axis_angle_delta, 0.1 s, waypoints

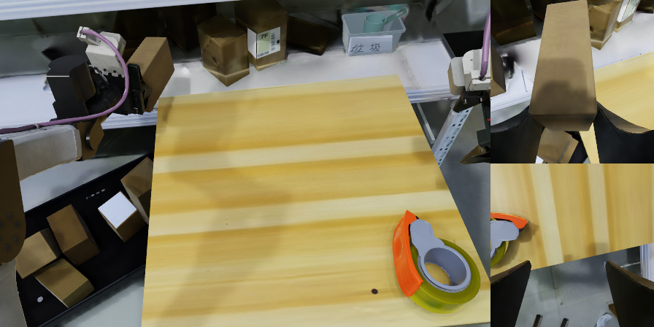R 411 -287 310, 22 63 -75, 97 -3 25, 86. L 614 293 219, 94 -22 -25, -23 -97 0, 52. Camera -2 -3 794, 59 8 -81, 5 -100 -6

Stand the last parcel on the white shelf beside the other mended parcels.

right position: 0.0 0.0 0.0; rotation: -0.53 -0.71 0.46 0.4; gripper: 8.7
left position: 0.9 3.0 -2.0; rotation: -0.36 -0.13 0.92 2.5; gripper: 1.3
